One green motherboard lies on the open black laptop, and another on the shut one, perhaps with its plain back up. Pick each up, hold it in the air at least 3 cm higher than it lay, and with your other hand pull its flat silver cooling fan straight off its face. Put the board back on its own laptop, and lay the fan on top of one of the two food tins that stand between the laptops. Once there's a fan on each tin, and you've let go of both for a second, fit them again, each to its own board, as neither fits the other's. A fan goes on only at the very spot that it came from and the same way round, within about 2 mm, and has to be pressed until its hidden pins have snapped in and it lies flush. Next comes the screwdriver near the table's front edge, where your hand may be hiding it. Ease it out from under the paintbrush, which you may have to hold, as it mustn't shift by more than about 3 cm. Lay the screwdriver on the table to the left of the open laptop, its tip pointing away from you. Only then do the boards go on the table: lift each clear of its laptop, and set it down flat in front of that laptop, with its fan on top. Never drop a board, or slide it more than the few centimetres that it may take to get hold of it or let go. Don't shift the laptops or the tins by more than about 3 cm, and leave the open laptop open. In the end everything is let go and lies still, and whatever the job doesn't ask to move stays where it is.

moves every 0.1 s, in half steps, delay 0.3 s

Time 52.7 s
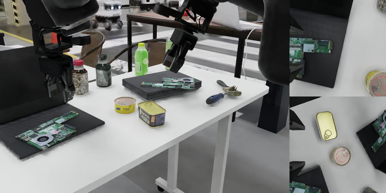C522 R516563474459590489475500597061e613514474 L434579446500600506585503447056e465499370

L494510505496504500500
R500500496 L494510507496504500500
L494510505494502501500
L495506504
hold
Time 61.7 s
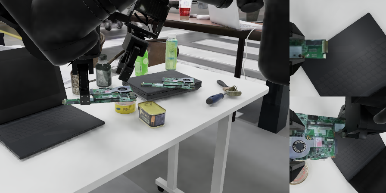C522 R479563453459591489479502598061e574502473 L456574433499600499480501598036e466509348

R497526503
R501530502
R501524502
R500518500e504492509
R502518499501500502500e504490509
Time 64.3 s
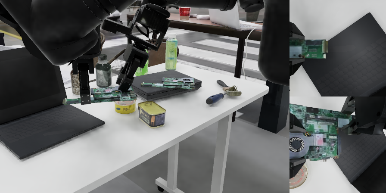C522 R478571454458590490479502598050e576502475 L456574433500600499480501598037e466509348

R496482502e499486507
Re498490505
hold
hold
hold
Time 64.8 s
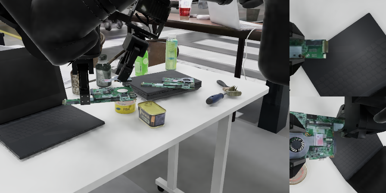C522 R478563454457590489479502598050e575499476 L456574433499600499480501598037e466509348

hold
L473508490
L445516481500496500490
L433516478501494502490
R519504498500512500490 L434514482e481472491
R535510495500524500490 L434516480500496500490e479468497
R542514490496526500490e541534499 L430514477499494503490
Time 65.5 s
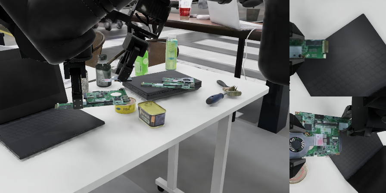C522 R478563454457590489479502598050e577500476 L448577430499600499478501598036e464508347

R543514487496526500490e544532500 L434514480
R544512495500528500490 L435516477501496502490
R543514487498524501490 L435516479
R543514487498524501490 L435518479500494500490
R545514488498528501490 L436522481
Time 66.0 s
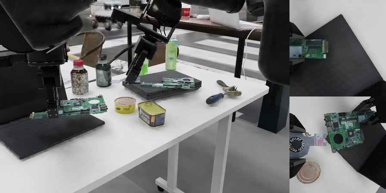C522 R486565454456590499500501600050e584506475 L434581425499600499476500597036e462503347

R543514489496526502490 L442522483500496500490
R545526488496526502490 L460540490
R546536490498528501490 L474558496
R544538486497524499490 L487560495
R525542488497512499490 L492530497
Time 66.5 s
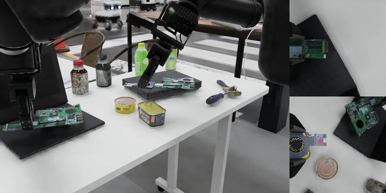C522 R497568452455589510526502596050e596516471 L417589419499600500472500596036e462502352

R510540493 L496506502
R505538496499502498490
R503532497
R502524495
R502518495
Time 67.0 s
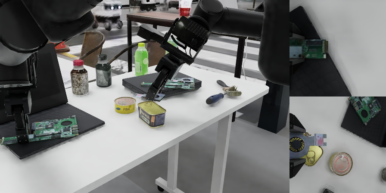C522 R503577451457589515537503593050e603521467 L415596419499600499472500596037e464504359

R500516496
R500516496500502500490
R500516496
R499516494
R500510496
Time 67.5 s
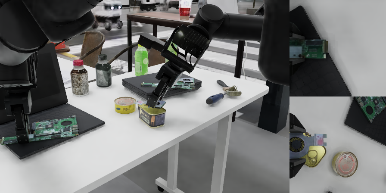C522 R504583451458589515538502592050e604522466 L415596419499600499472500596037e464503359

R500504496
R498500496
hold
hold
hold
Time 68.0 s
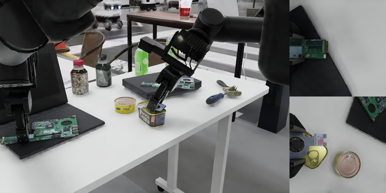C522 R504585450458589515538503592050e604523465 L415596419499600499472500596037e464503359

hold
hold
hold
R500500500500500500514 L500500500500498500519
R500500500500500500511 L500500500500498500519
R500500500500500500509 L502500499500500500516
L501502497500500500505
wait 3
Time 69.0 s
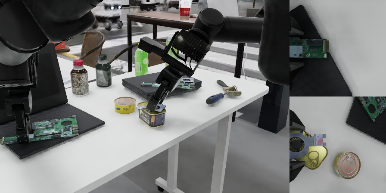C522 R504585450458589515538503592060e604523465 L416596419499600500472500596054e464503359

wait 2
R501462506499498498500 L500454500
R502422514499496494500 L500410500
R497430550500494491500 L498430505
R498464573499492489500 L501476506
R502484576499494487500
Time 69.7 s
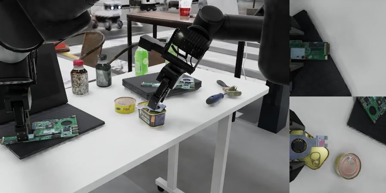C522 R505581450460590513537503593060e603522466 L416591418499600498471501596054e463503356

R504488575500494487500
R503490578500492485500
R504492575498492486500
R502492576499492487500
R504494575500492485500
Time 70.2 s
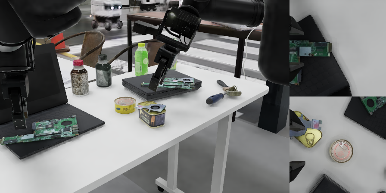C522 R505574467470595508529501596060e596512475 L415585419498600499471500596054e461501351

R504492571500492485500
R502490572499492487495
R504492575498492486495e456428524
R503490573500494485500e455424523
R504488580502492486500 Le494490501
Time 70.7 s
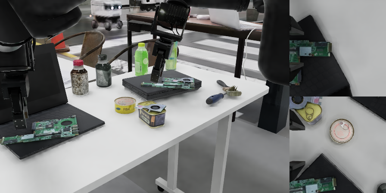C522 R507573484482598503521501598059e587500481 L415585419498600500471500596054e461501351

R505490573500492487500 Le494488501
R504492562500492487500 L494496501
R502494543502494490500
R502504532504496494500
R503516525500498496500e475478494
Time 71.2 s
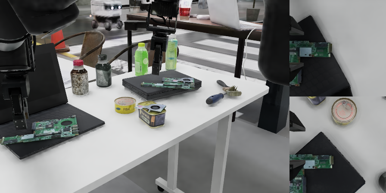C522 R508572499493600500515501599056e577487483 L416585419499600499472500596054e460500352

R505518520e476482491
R507512525502498495500
R503510516
R501510511501498497500
R501510513501498497500
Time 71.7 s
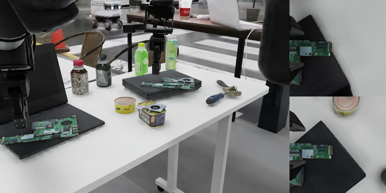C522 R508575505497600499512501599056e570481481 L416585419499600499472500596054e460499352

R501510513
R502508510501500497500
R502504505
hold
hold
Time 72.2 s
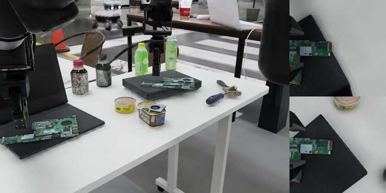C522 R508577509499600500511500599056e567482479 L415585419499600499471500596054e460499352

hold
R500520500
R502538499500504500500
R506550495
R507550497499504498500
R505538496
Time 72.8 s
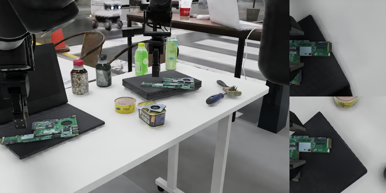C522 R508579509499600500511500599056e566483478 L415585419499600499471500596054e460499352

R503528497
R502514499
R504506498
R502502499500502500463
R502502499500502500463
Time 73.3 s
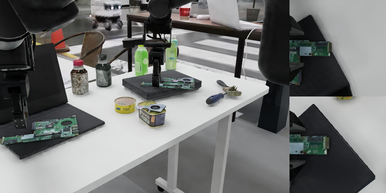C522 R509588509500600500513500599056e562488473 L415585419499600499471500596054e460499352

R502502499500502500474
R504502498500500500484
R503502497497500499484
R502502499497500499484
hold
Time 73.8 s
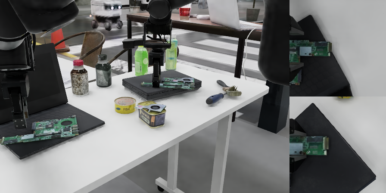C522 R509588509500600500513500599036e562488473 L415585419499600499471500596054e460499352

hold
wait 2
R500486500
R500472500
R499444503
R495426504
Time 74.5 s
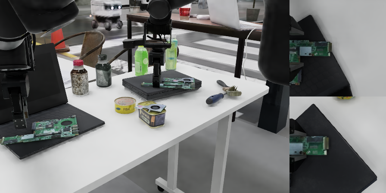C522 R509588508500600499514501599036e562488473 L415585419499600499471500596054e460499352

R494446505
R494478505
R498496501
hold
hold
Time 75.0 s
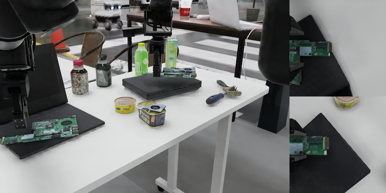C522 R509578509500600499513501599036e566482478 L415585419499600499471500596054e460499351

R497490497503516503490 L525486506502514505500
R494482492504530505490 L549472515505530511500
R493480485502536508490 L566468518506538513500
R493482485500536509490 L566470518503538512500
R496482486499536507490 L566468518503538512500
R495482485501538506490 L564468519506538513500
R495484485502538508490 L563468517506538513500
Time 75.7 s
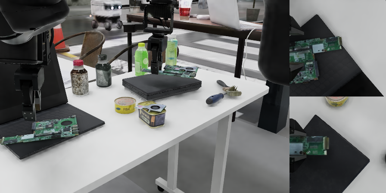C522 R508574507497600504536498593036e571485480 L426578422490599504494495600054e458497343

R495488485500536509490e551530514 L565468517503538512500
R495488485501536506490e549526511 L566468518503538512500
R500488491506534504490 L565466521506536513500
R496488482502534505490 L565468521506536513500
R495488480501534506490 L565470521504538514500
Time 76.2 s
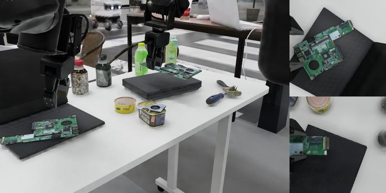C522 R506568504493599508565498576036e580493482 L441570427482597513527493596054e457495337

R493488479500534509490 L564472524504538514500
R491488480499534512490 L564474525506538513500
R490490478498536510490 L567476526506538513500
R490490478498536510490e527510501 L567478526504538514500
R488490475497534512490e523504503 L568480528504538514500
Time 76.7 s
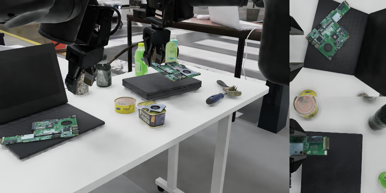C522 R504565500490599512585502552036e590500482 L456563433476594524557494582054e457494337

R491488480501532511490 L568482528505538511500
R489490476498532510490 L571484529505538511500
R486492474498534510490 L569484530506536513500
R483490473498534510490e498510492 L570486532506538513500
R482490471499532512490e496506495 L570488532504538514500
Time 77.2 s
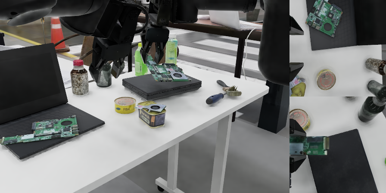C522 R502562496485598515596510525036e595504481 L471559438475590535579498561054e457494341

R485488476501532511490 L570488532504536514500
R486490474498534510490 L571488531506538513500
R490496478496518506490 L569488530506538513500
R493498490e497482512 L569486530506538513500
Re498470521 L565490532505534511500
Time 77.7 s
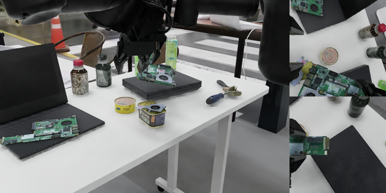C522 R498560491482596520598519494036e594507479 L487556446478586546594507533054e458495350

R500494504 L556494527503530512500
R499496503 L543496522502524510500
L531502519502518505507
Re497472517 L524508518502514505507e511512519
Re497466521 L519510513502512505505e511512515
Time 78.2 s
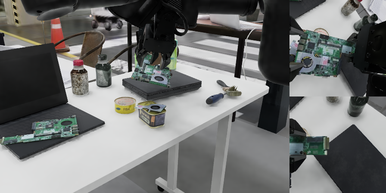C522 R497559489481596519597521489036e593505479 L503554453484582555599516504054e460495360

R501496506 L518508511501510502500
L513506509501508502500
L511504510502506504500
Re497470517 L513504509502508504500
Re496466520 L513506509501508502500
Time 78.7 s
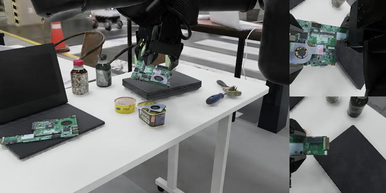C522 R497559489481596519597521489036e593502482 L508555457488580558598520493061e461496365

R502496505 L510504507
L504502505
hold
hold
hold
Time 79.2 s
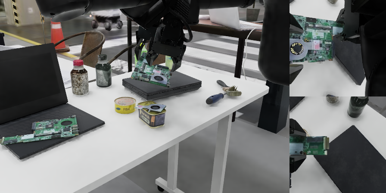C522 R497559489481596519597521489036e592499483 L510556459489580559597521489061e462496367

hold
hold
hold
hold
L498516501
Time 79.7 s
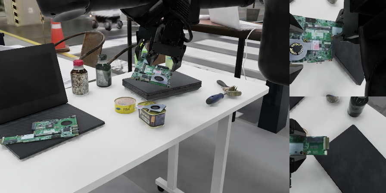C522 R497559489481596519597521489036e592498484 L510556459489580559597521489061e463496368

L497528503498502501500
L498532501
L498526501
L498520501
L500516500
L499514503
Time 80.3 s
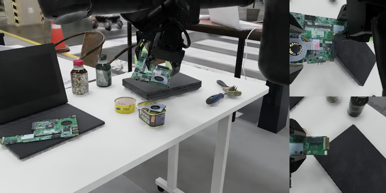C522 R497559489481596519597521489036e592498484 L509561460489580559597522488061e463497368

L499516503
L499516503
L500514500
L502508499500500500476
L502504499500500500476
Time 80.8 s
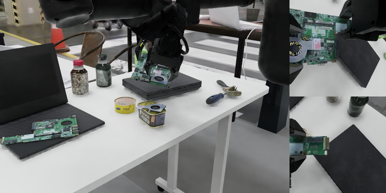C522 R497559489481596519597521489036e592498484 L509565460489580559597522488061e464499368

L502502499500500500482
L500500500500500500487
L500500500499500498487
L500500500499500498487
hold
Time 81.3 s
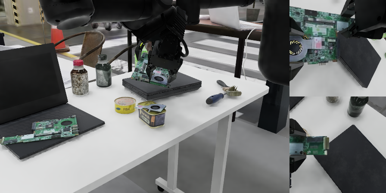C522 R497559489481596519597521489036e592498484 L509566460489580559597522488051e464499368

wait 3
L499496498
L501492497
L501486497
L504480498
L506462495
L509446491
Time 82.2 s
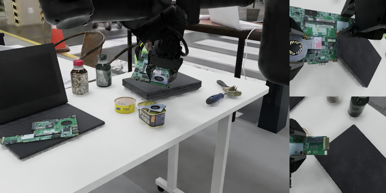C522 R497559489481596519597521489036e592498484 L509565460490581558597521488051e464499368

L506462495
L501484502
hold
hold
hold
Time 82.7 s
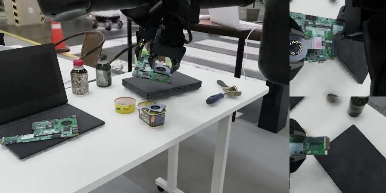C522 R497559489481596519597521489036e593498484 L511558459490581558597521488051e463496368

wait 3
R513500514502484499490
R524500529501468497490
R531500539502464495490
R526500538503464497490
R520504530503464497490
R520506528502464495490
R514508522502464495490
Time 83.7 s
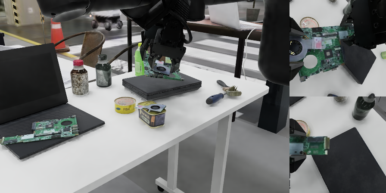C522 R501560493479597516597519511036e598494487 L510558459490581558597521488051e463496368

R511508524502464495490
R509510520502464495490 L484504509499484498490
R507510519503464497490 L467506519499468494490
R506510517501462497490 L462510524498464490490
R506510517500462496490 L462512524497464488490
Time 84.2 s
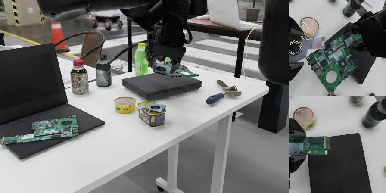C522 R506562498479597509589515544036e599488489 L510558459488581558597521490051e463497368

R504510518502464495490 L462510524497464488490
R502510514503464497490 L462512524498462490490
R501510513503462497490 L462510524498462490490
R501510513502462495490 L464512523497464488490
R501510513502462495490 L462510524497464488490
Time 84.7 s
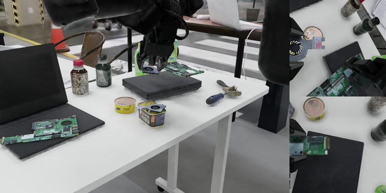C522 R508566502480598503569512572036e593483490 L499559465477583551597514521051e465500369

R501510513502462495490 L462512522498464490490
R503510512502462495490 L462512524498462490490
R502508510502462495490 L462516524498462490490
R502510510502462495490 L464528523498464490490
R502512510502462495490 L463540521497464488490
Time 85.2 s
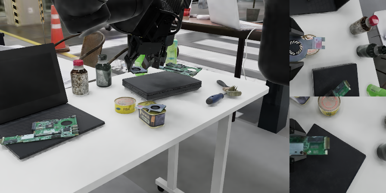C522 R509570506484599498537508593036e583479488 L488562471468586539584507554051e470504374

R502510510503468497490 L477558513497476493490
R503510507503472497490 L488570508498486496490
R502508505501474497490 L496578502498492496490
R502510505501474497490 L499578498
R503510507501474497490 L501578497
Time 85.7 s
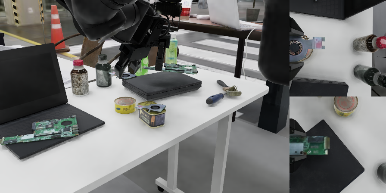C522 R510572508488599495509506599036e578475487 L480570476465589530569502572051e475507378

R502510505501474497490 L503578497
R502506504501484497490e499508498 L505550496
R502510505501480497490e498508496 L505520496
R502516504499468498490 L503502501
R505532506502472495490
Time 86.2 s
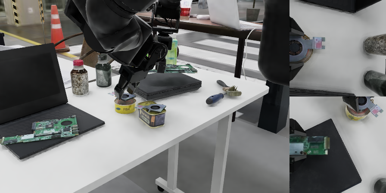C522 R511575510492599494487505599036e576474486 L479588476466589529567502574051e481511381

R504536505501486497490
R502538499499492498490
R504532500499492498490
R499526498502494499490 Le496490506
R500520500502496499490 Le494490507
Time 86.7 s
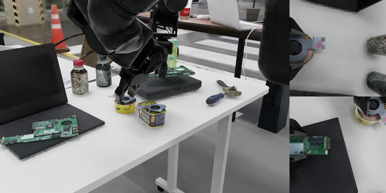C522 R512580512495600493469505595036e575477485 L480589476466589529567502574051e481512381

R500516500500496500490
R500516500499496498490
R502516499499496498490
R499518498500496500490
R500510500
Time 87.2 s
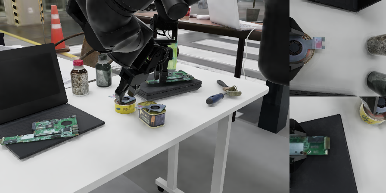C522 R512586512496600493465505593036e573481483 L480589476466589529567502574051e481511381

R499504498
hold
hold
R499500498500498500518 L500500500500500500514
R499500498500498500518 L500500500500500500512
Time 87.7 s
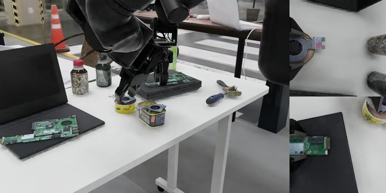C522 R512588512496600493463505593036e573483482 L480590476466589529567502574050e481511381

R499500498500500500515 L500500500500500500509
R499500498500500500505
hold
hold
hold
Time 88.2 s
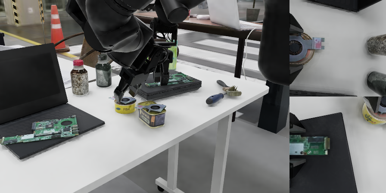C522 R512588512496600493463505593052e573481483 L480589476466589529567502574061e480510381

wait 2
R500456500 L505458496500496500500
R500410500 L509414491500492500500
R497426508 L526426479502488499500
R495470509 L542464461502484499500
L554492449498484496500
L555498448498482496500
L554500449501482497500
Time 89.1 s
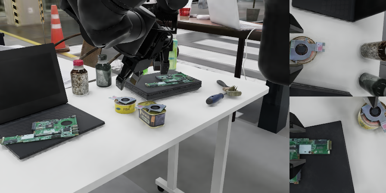C522 R512577512496600493462505593053e576474486 L484577471463589525560503580061e478511377

L552504450501484497500
L535506466499490498500e496498495
L528504474497492499500
L521498475499492503500
L519496478502494504500
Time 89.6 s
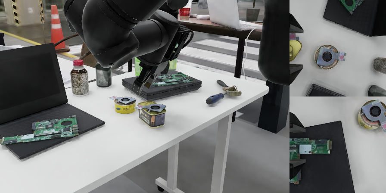C522 R512577512496600493463505593053e576474486 L495577460462590519548502588061e480516372

L516498482501496502500
L515500484498496501500e490472522
L514498487e493474523
L512496492501498502500
L511498491
